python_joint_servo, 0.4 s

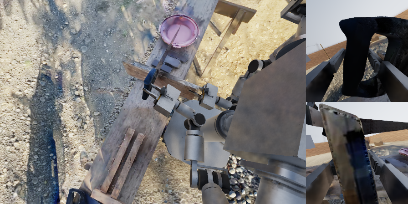R joints 94 -102 -21 31 -78 -104 -32, 260 -126 156, 98 4 17, 7 -98 -18, 40. L joints -91 -114 161 -57 110 70 -81, 466 35 314, 98 -10 15, -3 -92 -40, 40. Camera 334 250 942, 12 -25 -96, -90 -43 0
right.servo_j([1.633, -1.783, -0.365, 0.533, -1.356, -1.809, -0.553])
right.gripper.move(0.040)
left.servo_j([-1.586, -1.986, 2.808, -0.988, 1.928, 1.227, -1.412])
left.gripper.move(0.040)

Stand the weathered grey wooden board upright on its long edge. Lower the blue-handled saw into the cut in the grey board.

right.gripper.move(0.000)
left.servo_j([-1.603, -1.995, 2.816, -0.956, 1.913, 1.240, -1.442])
left.gripper.move(0.000)
